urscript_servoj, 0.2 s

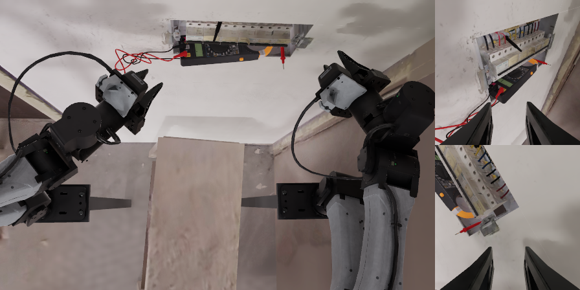R joints -15 33 24 -19 -33 -66, 254 -282 188, 86 33 -39, 52 -50 70, 34. L joints -51 58 14 28 -8 -2, 226 67 154, 71 -65 -28, -68 -74 0, 35. Camera -2 3 918, 14 -8 -99, -1 -100 8
servoj([-0.2595, 0.5677, 0.4198, -0.3396, -0.5696, -1.1438]) # right
rq_move(166) # right
servoj([-0.8932, 1.0134, 0.2477, 0.4842, -0.1457, -0.0396]) # left
rq_move(164) # left

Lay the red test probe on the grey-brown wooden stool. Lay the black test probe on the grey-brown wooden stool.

servoj([-0.2225, 0.5653, 0.3425, -0.2624, -0.6487, -1.3687]) # right
servoj([-0.9051, 1.0160, 0.2410, 0.4964, -0.1686, -0.0416]) # left
rq_move(167) # left
